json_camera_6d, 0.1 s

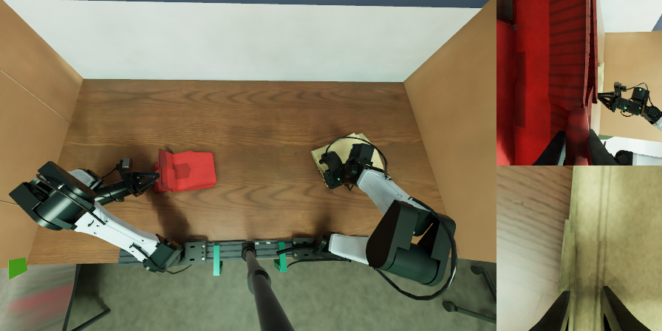R 326 41 795, -6 10 99, 91 -40 9, 19. L -340 40 721, 85 -36 38, 26 -34 -90, 12. Camera 785, 4 -32 -95
{"right": {"position": [0.326, 0.041, 0.795], "rotation": [-0.401, -0.914, 0.064, 0.914, -0.395, 0.090], "gripper": 0.019}, "left": {"position": [-0.340, 0.040, 0.721], "rotation": [-0.454, -0.868, 0.200, 0.260, -0.344, -0.902], "gripper": 0.012}}

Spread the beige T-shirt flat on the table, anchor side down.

{"right": {"position": [0.326, 0.046, 0.801], "rotation": [-0.398, -0.914, 0.083, 0.914, -0.388, 0.117], "gripper": 0.019}, "left": {"position": [-0.340, 0.040, 0.720], "rotation": [-0.453, -0.869, 0.197, 0.263, -0.342, -0.902], "gripper": 0.000}}
